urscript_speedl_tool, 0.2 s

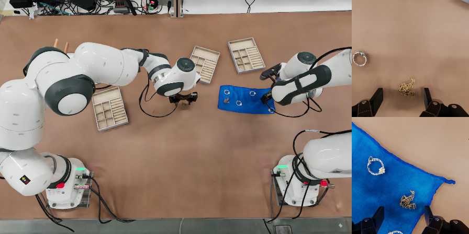R 481 1012 483, 0 100 0, 88 0 48, 68. L 25 1023 465, -1 100 0, 100 1 6, 68. Camera 1035, -1 93 35, 100 1 0

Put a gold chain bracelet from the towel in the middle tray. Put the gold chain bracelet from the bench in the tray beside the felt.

speedl(in_tool([0.000, 0.000, 0.000, 0.00, 0.00, 0.00]), a=5) # right
rq_move(60) # right
speedl(in_tool([0.002, 0.000, 0.000, 0.00, 0.00, 0.00]), a=5) # left
rq_move(60) # left
